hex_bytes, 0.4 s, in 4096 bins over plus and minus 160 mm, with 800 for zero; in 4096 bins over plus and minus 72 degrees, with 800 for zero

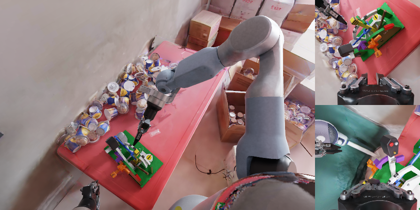R -97 698 322, -46 57 -68, -13 71 69, 0. L -211 668 155, -12 77 63, 14 64 -75, 21. Camera 906, 0 80 60, 100 0 0

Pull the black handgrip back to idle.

9DC755728800800800FFF800800800800800800CB3
